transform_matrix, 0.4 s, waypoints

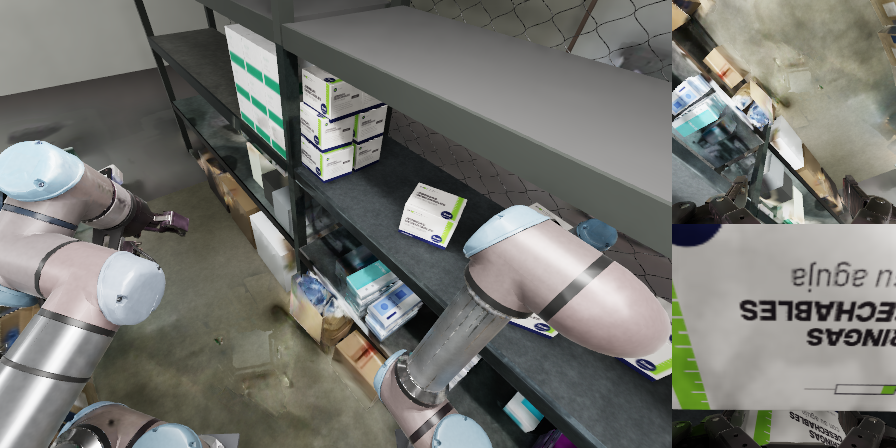R 503 -710 140, 42 -21 -88, 44 90 0, 88. L 371 333 424, 49 -1 -87, -1 100 -2, 87. Camera -96 -9 931, 70 -5 -72, -3 -100 3
right matrix: -0.792 0.444 0.419 0.503 0.394 0.896 -0.206 -0.710 -0.467 0.002 -0.884 0.140; gripper: 0.088
left matrix: -0.874 -0.011 0.485 0.371 -0.018 1.000 -0.011 0.333 -0.485 -0.018 -0.874 0.424; gripper: 0.087

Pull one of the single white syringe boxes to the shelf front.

right matrix: -0.782 0.468 0.412 0.470 0.412 0.884 -0.220 -0.697 -0.467 -0.003 -0.884 0.141
